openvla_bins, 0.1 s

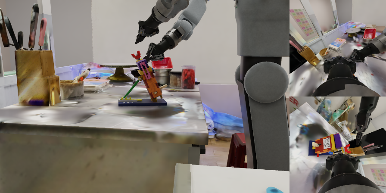R -18 -143 1202, -70 60 -40, -64 -77 -4, 0. L -36 -232 1160, -51 43 75, 85 10 52, 0. Camera 236, 0 -98 -18

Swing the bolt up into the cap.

128 128 128 128 128 128 0 129 127 128 126 132 140 0
